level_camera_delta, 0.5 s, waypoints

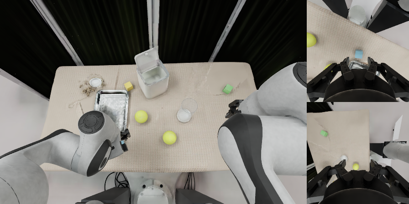R 251 541 126, 2 100 -1, -3 -1 -100, 85. L -168 754 126, 1 100 1, -92 1 -40, 64. Camera 853, -1 92 39, 100 1 0

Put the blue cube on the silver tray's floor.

L499512499499503501501
